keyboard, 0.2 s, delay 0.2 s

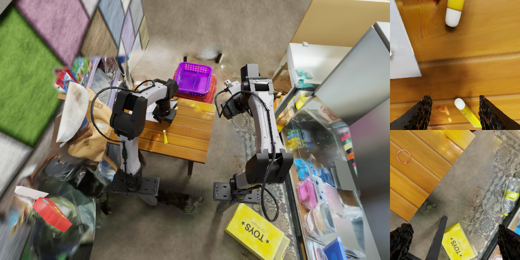R 178 719 467, -13 95 27, 90 1 43, 85. L -131 917 517, -6 99 -12, 94 2 -33, 49. Camera 949, 2 89 46, 100 -2 0

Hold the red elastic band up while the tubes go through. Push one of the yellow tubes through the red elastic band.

R> a13 f10 w3 k1 q4 l1 x1 L> a24 r3 k1 e1 j1 x7
